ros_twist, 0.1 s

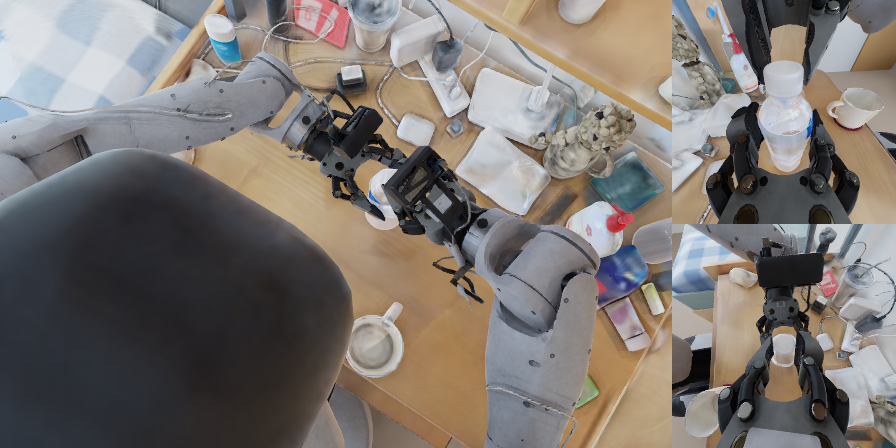R 379 -27 208, 14 85 -51, 99 -16 0, 29. L 378 -36 140, -6 -99 -8, -100 6 0, 64. Camera 163 -72 1056, 14 9 -99, 54 -84 0

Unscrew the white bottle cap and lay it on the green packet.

right_twist: {linear: {x: 0.004, y: -0.005, z: 0.025}, angular: {x: -0.02, y: 0.04, z: 0.11}}
right_gripper: {position: 0.012}
left_twist: {linear: {x: 0.004, y: 0.000, z: -0.003}, angular: {x: 0.08, y: -0.02, z: -0.11}}
left_gripper: {position: 0.045}
